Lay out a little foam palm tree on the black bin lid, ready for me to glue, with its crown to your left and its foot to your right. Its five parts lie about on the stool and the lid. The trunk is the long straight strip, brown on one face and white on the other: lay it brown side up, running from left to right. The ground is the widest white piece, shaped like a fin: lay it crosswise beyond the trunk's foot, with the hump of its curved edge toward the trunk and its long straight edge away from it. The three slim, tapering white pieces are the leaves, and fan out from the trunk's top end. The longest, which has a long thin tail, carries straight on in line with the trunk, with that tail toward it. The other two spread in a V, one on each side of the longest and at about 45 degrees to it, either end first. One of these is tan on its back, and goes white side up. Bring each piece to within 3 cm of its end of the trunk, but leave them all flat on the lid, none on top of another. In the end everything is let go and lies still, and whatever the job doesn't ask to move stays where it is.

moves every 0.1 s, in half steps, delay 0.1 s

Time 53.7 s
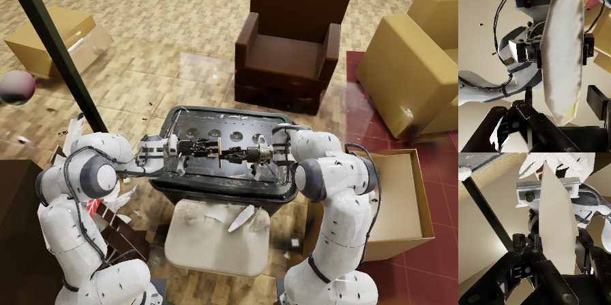C555 R482747416400500499501448415042e568657338 L484738420600500501499547588063e391657336

L502502504500500500460
L500502502500500500460
L502502500500500500460
L502502498500500500460
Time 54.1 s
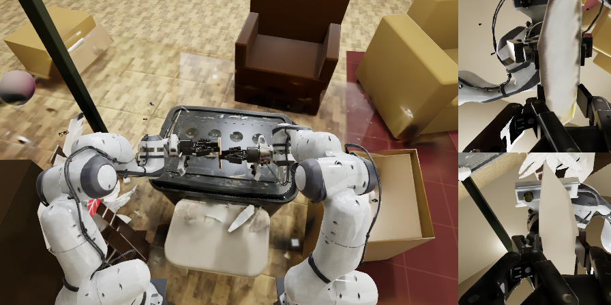C555 R482747416400500499501448415042e568657338 L484738421600500501499547588040e391658336

L502502498500500500460
R500500500500500500528 L502502498500500500460
R502500502500500500528
R500500502500500500528
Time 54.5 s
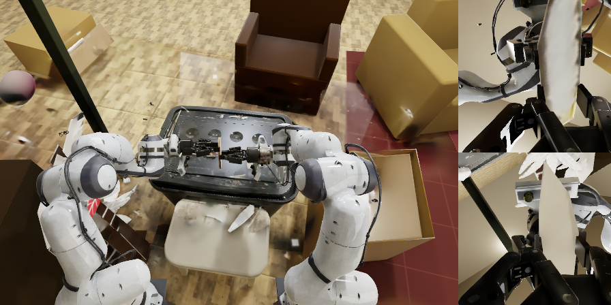C555 R482747416400500499501448415048e568657338 L484739421600500501499547588040e391658336

R500500500500500500521
R516500497500500500511 L481504509
R534502496 L467508512
R549506485502498498500 L461518518510502509490
